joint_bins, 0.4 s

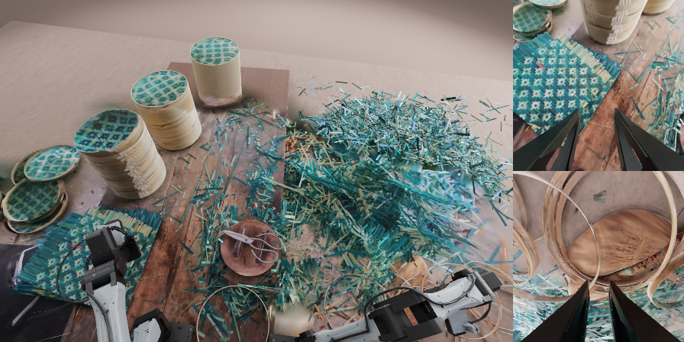R joints -66 131 112 -65 1 95, 189 -660 121, 3 -10 -99, -32 94 -11, 28. L joints 32 52 50 -49 0 0, 218 367 256, 54 33 -78, 53 -85 1, 47. Camera -28 -87 1111, 56 6 -82, 11 -99 0

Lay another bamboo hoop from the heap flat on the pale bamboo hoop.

128 129 129 127 129 129 74 128 128 128 128 128 128 120
